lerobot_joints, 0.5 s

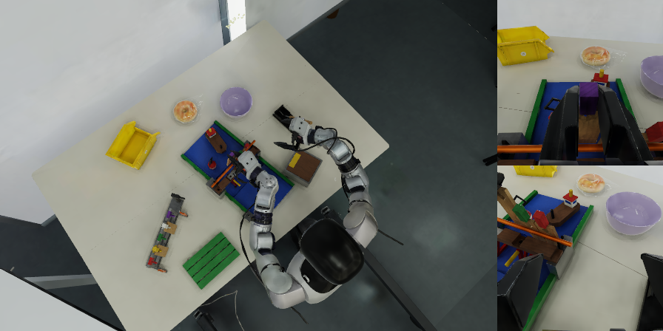R joints -43 -46 -7 -3 27 58 39, 403 -186 170, 76 49 -42, 55 -84 2, 82. L joints -61 -4 -27 17 -37 33 65, 444 -1 166, 97 17 -19, 17 -99 -3, 13. Camera 117 177 1215, 24 -18 -95, -61 -79 0
{"right_j1.pos": -43.0, "right_j2.pos": -46.0, "right_j3.pos": -6.7, "right_j4.pos": -3.3, "right_j5.pos": 26.7, "right_j6.pos": 58.1, "right_j7.pos": 39.2, "right_grip.pos": 100, "left_j1.pos": -61.4, "left_j2.pos": -4.2, "left_j3.pos": -26.5, "left_j4.pos": 16.7, "left_j5.pos": -37.0, "left_j6.pos": 32.8, "left_j7.pos": 64.7, "left_grip.pos": 15}

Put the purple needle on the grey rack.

{"right_j1.pos": -43.0, "right_j2.pos": -46.0, "right_j3.pos": -6.7, "right_j4.pos": -3.3, "right_j5.pos": 26.7, "right_j6.pos": 58.1, "right_j7.pos": 39.2, "right_grip.pos": 100, "left_j1.pos": -55.9, "left_j2.pos": 6.4, "left_j3.pos": -8.2, "left_j4.pos": -16.1, "left_j5.pos": -51.7, "left_j6.pos": 62.1, "left_j7.pos": 79.6, "left_grip.pos": 0}
